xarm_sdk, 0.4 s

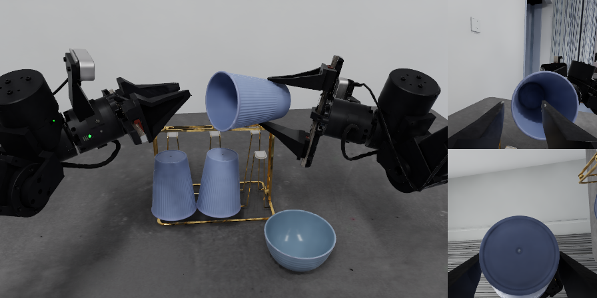R 305 -80 266, 34 93 15, -8 19 -98, 64. L 279 60 295, 37 -91 21, -93 -37 3, 31. Camera -199 37 482, 86 -8 -50, -9 -100 0
right.set_servo_cartesian([304.7, -79.5, 265.6, -81.2, 8.2, -19.0])
right.set_gripper_position(614)
left.set_servo_cartesian([279.2, 59.7, 295.2, 6.9, -78.0, 104.9])
left.set_gripper_position(294)

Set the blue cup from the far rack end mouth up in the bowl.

right.set_servo_cartesian([304.5, -79.6, 266.4, -81.1, 8.0, -19.0])
right.set_gripper_position(225)
left.set_servo_cartesian([294.9, 36.5, 287.9, 8.8, -79.0, 101.4])
left.set_gripper_position(290)
